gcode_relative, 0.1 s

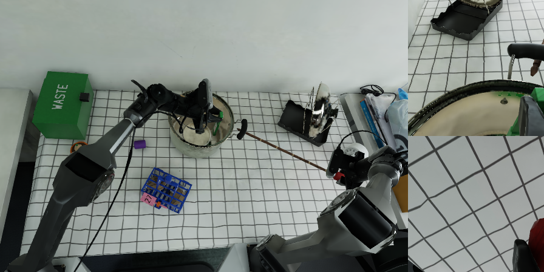R 204 -583 135, 11 -16 -98, 85 -50 18, 30. L 413 -183 182, 1 -89 -46, -99 4 -10, 20. Camera -1 12 864, 44 -19 -88, -10 -98 16

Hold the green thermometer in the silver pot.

T1 G91 G1 X4.3 Y0.9 Z0.5 A0.0 B0.1 C0.7 S0.0
T2 G91 G1 X-0.3 Y0.0 Z-1.3 A0.0 B0.0 C0.0 S0.0
